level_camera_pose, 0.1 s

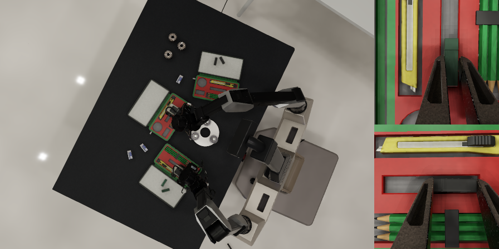R -64 1438 143, -55 74 37, 56 1 83, 37. L -31 1434 -135, -49 79 36, 58 -1 81, 10. Camera 1464, 0 100 6, 100 0 0
R484860286445574537556501583037 L492859216451579536558499581010

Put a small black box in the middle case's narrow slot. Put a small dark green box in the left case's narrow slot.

R484860286445574537556501583050 L492859216451579536558499581023
